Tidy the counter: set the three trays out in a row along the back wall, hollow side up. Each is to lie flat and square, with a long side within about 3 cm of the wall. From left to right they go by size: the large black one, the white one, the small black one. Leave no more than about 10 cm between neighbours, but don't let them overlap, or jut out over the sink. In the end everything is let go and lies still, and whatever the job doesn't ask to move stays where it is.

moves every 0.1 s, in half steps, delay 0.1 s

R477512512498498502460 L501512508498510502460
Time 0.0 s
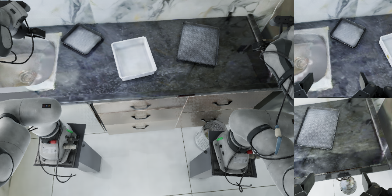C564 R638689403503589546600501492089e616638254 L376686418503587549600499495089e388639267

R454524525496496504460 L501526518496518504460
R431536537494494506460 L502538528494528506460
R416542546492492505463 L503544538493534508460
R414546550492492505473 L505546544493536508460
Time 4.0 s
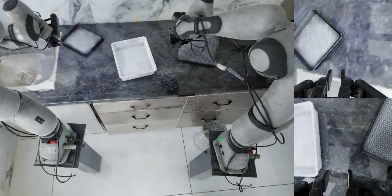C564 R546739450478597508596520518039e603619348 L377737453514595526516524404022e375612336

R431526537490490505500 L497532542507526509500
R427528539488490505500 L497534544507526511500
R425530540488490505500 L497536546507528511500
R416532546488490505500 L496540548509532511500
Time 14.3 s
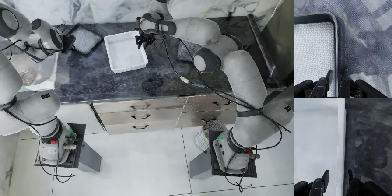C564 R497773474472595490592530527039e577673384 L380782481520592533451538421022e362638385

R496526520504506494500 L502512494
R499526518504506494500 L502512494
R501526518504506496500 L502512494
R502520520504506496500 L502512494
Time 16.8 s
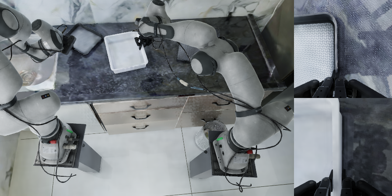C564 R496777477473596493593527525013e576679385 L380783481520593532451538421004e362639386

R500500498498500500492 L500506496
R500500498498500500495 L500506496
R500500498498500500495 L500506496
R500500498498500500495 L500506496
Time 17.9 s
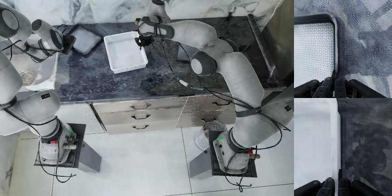C564 R496777477474596492593527524005e576678385 L380783481520592532452538421004e362638385

R500396500 L499384458506500496496
R502410498 L493396461
R504432496 L489420463
R506460496 L490448467
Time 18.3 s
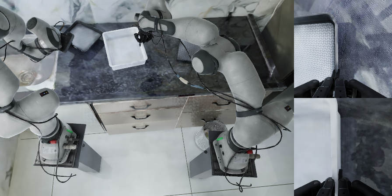C564 R495767477473596492593528524005e577676384 L381773479523590536454543422004e359634379

R508480495 L498466472
R508488495 L500472478
R508488495 L497472484
R508488495 L493474491
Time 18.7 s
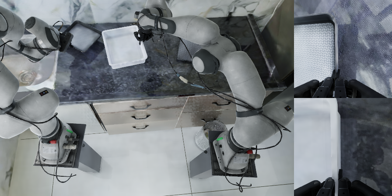C564 R495765477473596492593528524005e577674384 L381771476523591535454542422004e360631376

R508488497 L490480497
R506490496 L494488502
R504494498 L498498502
L502504504
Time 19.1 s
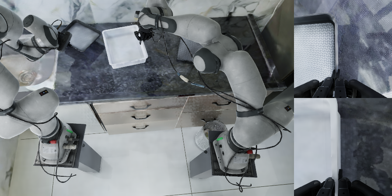C564 R496763477474596492593527524005e577672383 L380767475522591535452541422004e362628373

R500504502 L502506504
R498506504 L502506504
R496504506 L502506506
R496502506 L502506506
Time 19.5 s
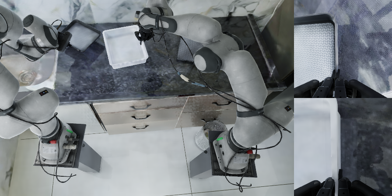C564 R497763476474596492593527524005e578670383 L380767475521591535452541422004e362628373

R496500506 L502506506
R496500504 L502506506
R496500504 L502504506
R496500504 L499502508
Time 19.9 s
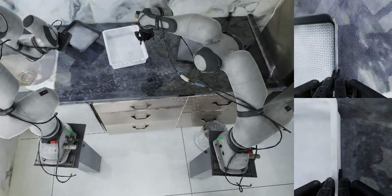C564 R497763476474596492593527524005e578670383 L381768474522591534452541422004e362628373

R496500504 L499500508
R496500504 L499500508
R496500504 L500500506
R498500502
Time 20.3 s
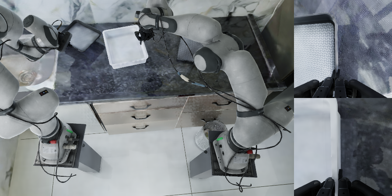C564 R497763477474596493593527524005e578670383 L381768475522591535452541422004e362628374

R498502502
R498504502
R498504502
R500504502500508500495 L501496490502490500496
R500504502500518500495 L504494480502482500496
R502504502500534500495 L509488461502468500496
R506504498500548500495 L516484443502458500496
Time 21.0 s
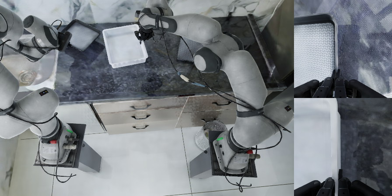C564 R496763478473596494594528522005e577670383 L380768475521591536455542421004e362628374

R511504491498554500495 L519476431502450500496
R517498481496558498495 L520468423502448502496
R522492476496560498495 L516462421504446502496
R526486474496560498495 L512460419504446502496
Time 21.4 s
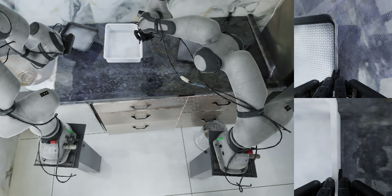C564 R495766480472596502596528497005e577668382 L384768468513590542476544413004e368626372

R528486472496562498495 L508460420504446502496
R530486472496562498495 L506462420504446502496
R532488470496562498495 L506460422504444504496
R532488470496562500495 L506460424506444504496
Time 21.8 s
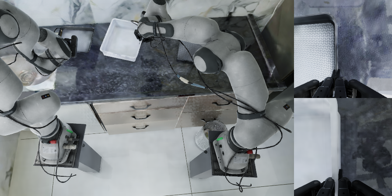C564 R496766479473596508592528474005e575663379 L386766459504590544496544410004e377622369

R532488470498562500495 L504462446506460502496
R532488470498562500495 L503466466506476500496
R532486470498562500495 L489474483504486500496
R532486470498562500495 L479480488504488500496
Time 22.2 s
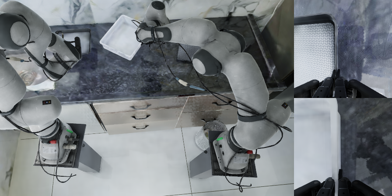C564 R497766478477596515582528450005e572659375 L389763453495589545510545411004e387620366

R532486470498564502495 L483484491504492500496
R532486472498564502495 L493484491504494500496
R532486472498564502495 L495484492e514490479
R532486474498562502495 L498488494
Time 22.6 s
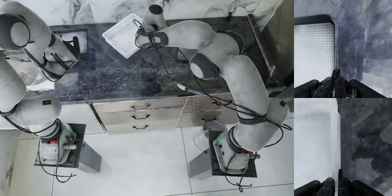C564 R499767476482596521566527430005e569656370 L386762452493589545514546412004e387619365

R530486476500562502495 L502492496
R530486476500562502495 L504496496
R530486478500562502495
R528486480500562504495
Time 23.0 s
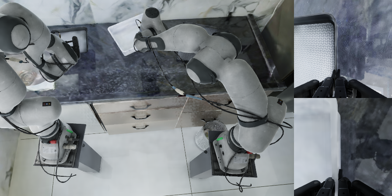C564 R500767474489596524544527414005e565655366 L386760451493588546514547413004e388618362

R527488482500562504495 L500504502
R529490484500562504495 L500506502
R538502501500548502495 L502506502
R545516517498536502495 L502506500
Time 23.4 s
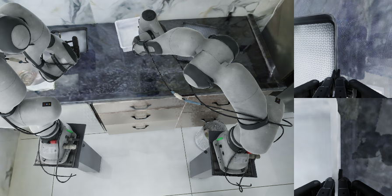C564 R502766473495596528520528406005e562655362 L386760451493588547513547413004e388618362

R543524535498522500495 L502506500
R538526551496516500495 L502506500
R524522558498512502495 L502506500
R513520561498510502495 L502506500
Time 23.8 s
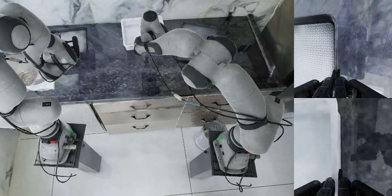C564 R507770477498596528512528405005e561658363 L386760451493588547513547413004e388618362

R505512544498508502495 L502504502
R499516534496506504495 L502504502
R496516528496506504495
R496514520496506504495
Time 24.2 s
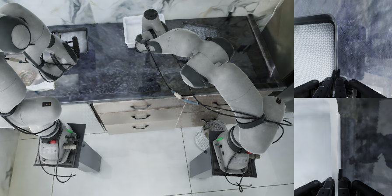C564 R508773483499596529511529405005e561664367 L386761451493589546513547413004e388618362

R497514516496506504495 L500500504
R499514512496506504495 L500498504
R499510508496506504495 L500498504
R499510508496506504495 L500498504
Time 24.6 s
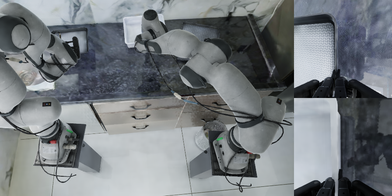C564 R508775485499596529511529405005e561667369 L386761451493589546513547413004e388618362

R500508506496506504495
R500508506496506506495
R500506506494506506495
R502508504494506504495
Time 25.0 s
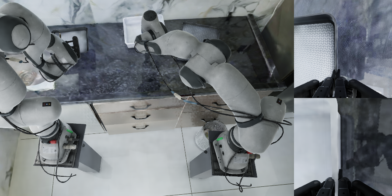C564 R507777486499596529511529405005e561669370 L387761452493588546513547413004e388618363

R504508504494506504495
R504510502496506504495
R504512502496506504495
R504510500496506502495
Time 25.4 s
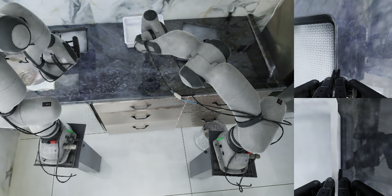C564 R507777487498596529511529405005e561670370 L387761451493588546513547413004e388618363

R504510500496506502495
R504510500496506502495
R506508498496506502495
R506508498494506502495
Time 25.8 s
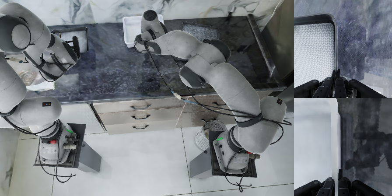C564 R507777487498596529511529405005e561671371 L387761451493588546514547413004e388618363

R506508498496506502495
R506508498496504502495
R504508496
R502508496
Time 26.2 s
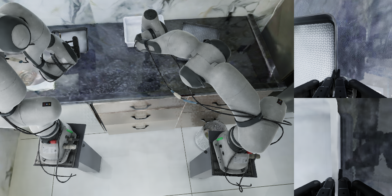C564 R507777488498596528509528404005e562671371 L386761451493588546514547413004e388618363

R502508496
R502508496
R502500496498502500521 L527500492
R502492496498500500521 L555500484
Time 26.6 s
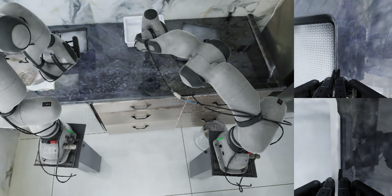C564 R507777488498596528508528404005e562671371 L386761451493588546514547413004e389618362

R503476490498500500520 L584498476
R499454488500500500511 L602496474
R497434484 L604496474
R497434482 L572494481
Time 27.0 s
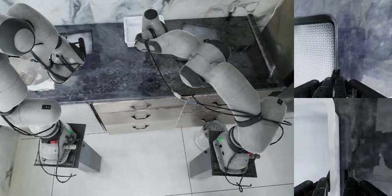C564 R508777487498596527507527404026e562671371 L398761448495589545515545412004e393618362

R512416473500494500500 L563494485502500506496e546508502
R527406464500492498500 L561496485501500508496e548512506
R542396455500488498500 L574496482501500508496
R542408455500488496500 L563498487501500508496
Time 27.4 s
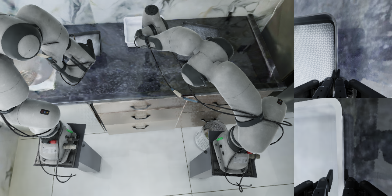C564 R507770487496596527507528404026e563666370 L410760444496590544515544412004e399618361

R563420457502480496500 L563498485503500510496
R583434460502474494500 L561500485501500510496
R601444464504470494500 L570500479501498510496
R589452469504474496500 L558500482501500510496
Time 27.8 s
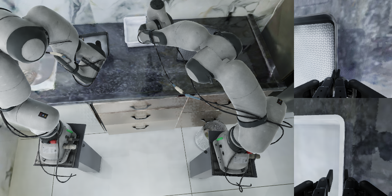C564 R514761485495596526513527405026e566656367 L422760442497590544515544411004e404620361

R590460471506472498500 L564498481501500510496
R590466471506470500500 L566498477501498510496e545520511
R596470471506466502500 L574498474501498510496e551522510
R580472472506472502500 L562496479503498510496
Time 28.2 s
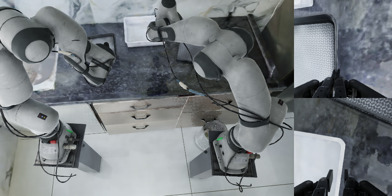C564 R528759485493596527525528407026e573647367 L435760438497590544515543411004e409622363

R582472472506472502500 L562498479503500510496
R580472472506470502500 L560498480501498512496
R588474473506466504500 L566498479501496510496
R572474473506472504500 L554498482501498510496
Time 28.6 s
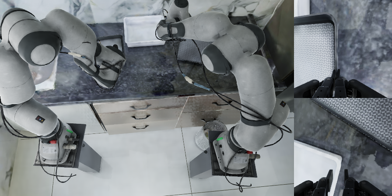C564 R539759485491596526534528410026e579643368 L445760435498590544515544411004e414624363

R578474476506472502500 L562498479501498510496
R580474476508472503500 L566498475501498512496
R588476477508468503500 L574496474501498512496
R574476476508474503500 L562494481503498512496
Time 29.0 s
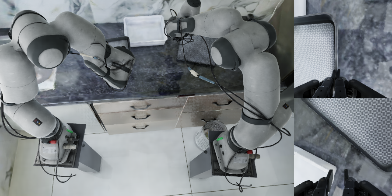C564 R552759485486596525545529415026e588639369 L458760431498590543516543411004e421627361

R580476478508472503500 L564496481503500512496
R582476478508470503500 L561496483503498512496
R588476477510468501500 L566498481501498512496
R576476478508474501500 L553496488503498512496
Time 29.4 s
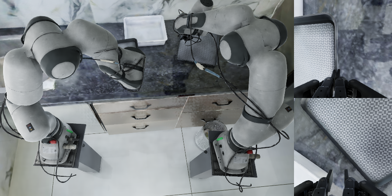C564 R562759485482595524553530420026e594637370 L469759428498590543516543411004e430630357

R578478478508474501500 L557498484507500509496
R550478476508480501500 L527500488505500510496
R530480474506484498500 L507500492503498512496
R512480473506490498500 L488500497503498512496
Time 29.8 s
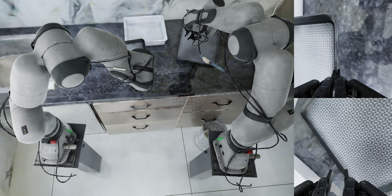C564 R573758486478595524559532426026e600635371 L479759426501589545516544412004e436633352

R502478474506492498500 L478498500501498512496
R500478474504492498500 L476496500501498512496
R506478476506494498500 L478496498501498512496
R510482479504496498500 L482496497501500510496
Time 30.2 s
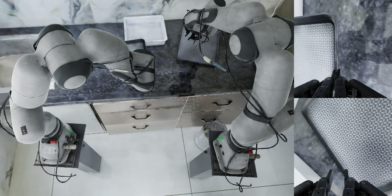C564 R572758485477594524561533428026e601634371 L479760426499589545516545412004e437634352

R510490479 L488498497501500508496
R507502483 L492500497499502508496
R505508490 L492498497500502506496
R502510498 L490496497500502506496
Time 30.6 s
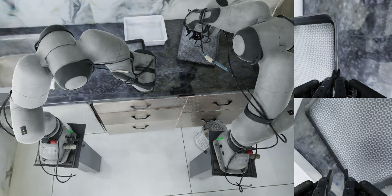C564 R574755482478594525562533429026e602632368 L479760426497589545516545412004e438635352

R500508504 L488494499500502506496
R498506506 L488494499500502506496
R497504508 L488494499500502506496
R497504508 L488494499500502506496
R497504508 L488494499500502506496
R497504508 L488494499500502506496
R497504508 L488494499500502506496
R497504508 L488496499500502506496
R497502508 L490496499500502506496
R497502508 L490494499502502506496
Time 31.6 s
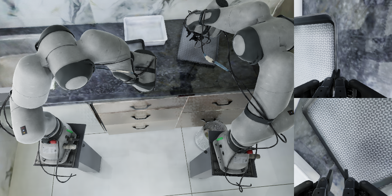C564 R574756482478594525562533429026e602632368 L479760425497589545516545412004e438635352

R498500506 L490494499502504506496
R498500504 L490494499502504506496
L492496499500504506496
L492496497500504506496
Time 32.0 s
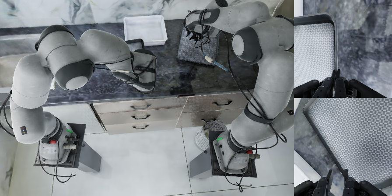C564 R574756483478594525562533429026e602632368 L478760426497589546517545413004e438635352

L494496498500504506496
L494496498500504506496
L494496498500504506496
L492496497500504506496
L492496497500504506496
L492496499500504506496
L492496499500504506496
R530500498500492500500 L498510476499506508496
R558500498500486500500 L504526452497508510496
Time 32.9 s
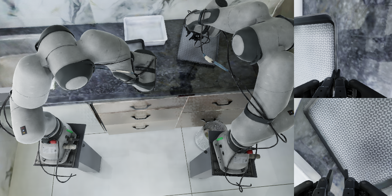C564 R573756483478594525562534429026e602632368 L478760426497589546516545412004e439635351

R586502499502478500500 L505542440497508512496
R605502496500472502500 L503558438497506512496
R607502492500468504500 L498568444497504512496
R577498490498474504500 L495558463499498508496e526528502
